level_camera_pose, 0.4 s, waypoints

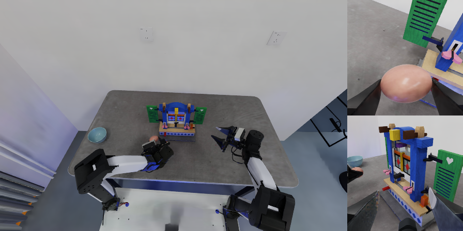R 233 647 419, -80 13 58, 59 4 80, 59. L -105 760 432, -22 37 90, 91 -24 33, 59. Camera 890, 1 77 64, 100 -1 0
R558662355420513558559504580059 L474690358478537590591476533059

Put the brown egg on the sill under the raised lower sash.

R558662355420513558559504580060 L502697372500512599600497500052
